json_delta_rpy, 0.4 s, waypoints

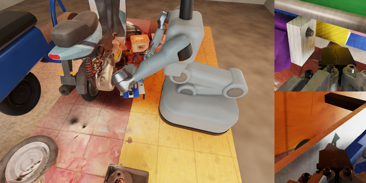R 251 -89 113, 9 75 -66, -24 66 71, 0. L 420 4 141, 33 -28 -90, -40 82 -40, 0. Camera 63 880 1126, 16 -63 -76, -97 -25 0

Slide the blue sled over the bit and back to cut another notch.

{"right": {"position": {"x": 0.1, "y": 0.0, "z": -0.1}}, "left": {"position": {"x": -30.7, "y": -8.0, "z": -4.3}, "rotation": {"roll": -0.3, "pitch": 1.6, "yaw": -1.2}}}
